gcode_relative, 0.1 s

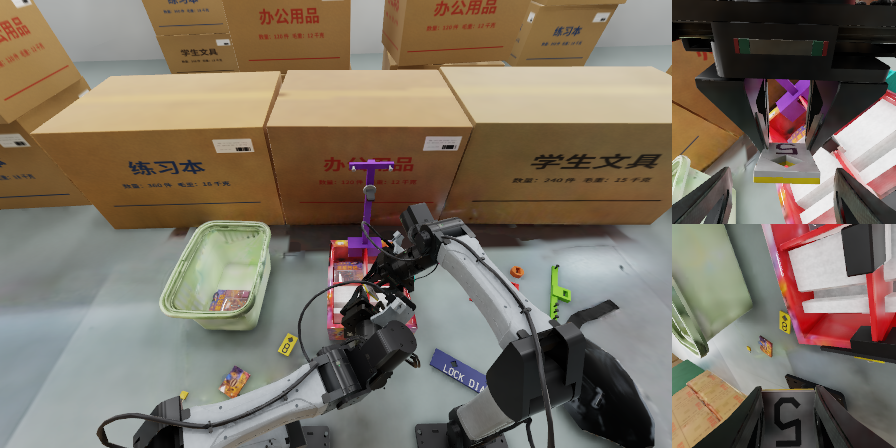R 287 -8 222, 0 68 -73, -29 -70 -65, 33. L 241 2 237, 95 -11 -30, -28 -72 -63, 62. Camera -71 69 822, 68 1 -73, -1 -100 -2

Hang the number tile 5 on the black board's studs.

T1 G91 G1 X0.0 Y0.0 Z0.0 A0.0 B0.0 C0.0 S22.1
T2 G91 G1 X2.1 Y-0.3 Z-0.9 A0.1 B-0.1 C0.2 S62.1
